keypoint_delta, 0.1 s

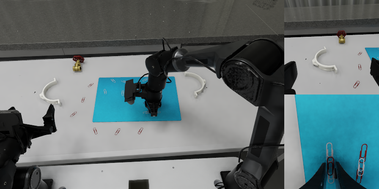R 34 574 413, 0 100 0, -1 0 100, 8. L -313 446 316, -8 19 98, 100 4 7, 100. Camera 596, 0 76 64, 100 0 0

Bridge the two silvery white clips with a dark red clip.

R501503500504501506503501490 L500500500
